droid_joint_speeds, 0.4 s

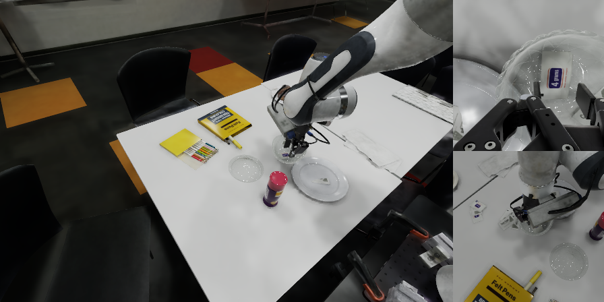R joints 16 36 -18 -122 25 154 92, 558 -39 32, 0 0 -100, 91 -41 0, 45. Camera 249 528 618, 53 -45 -72, -59 -80 7

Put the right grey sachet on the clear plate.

[0.07, -0.31, -0.12, -0.07, -0.21, -0.23, -0.16, 0.50]
